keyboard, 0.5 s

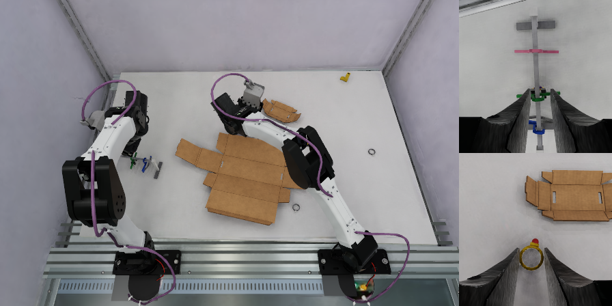R 56 897 675, 44 46 77, 87 -2 -49, 26. L -376 836 499, -66 74 15, 22 0 98, 21. Camera 946, -3 87 50, 100 4 0

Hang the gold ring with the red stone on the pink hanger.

R> x26 L> f1
